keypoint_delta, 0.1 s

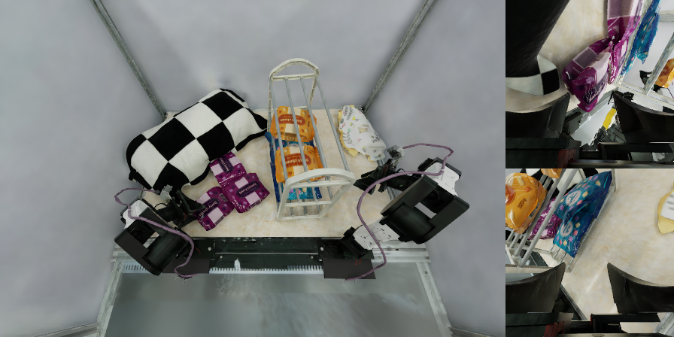R 383 700 347, -69 38 62, 72 46 52, 90. L -258 792 251, 61 59 53, 53 -80 27, 90. Camera 856, -3 87 49, 100 4 0

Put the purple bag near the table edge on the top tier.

R500500500497498498503502502 L507510508499490507499500504
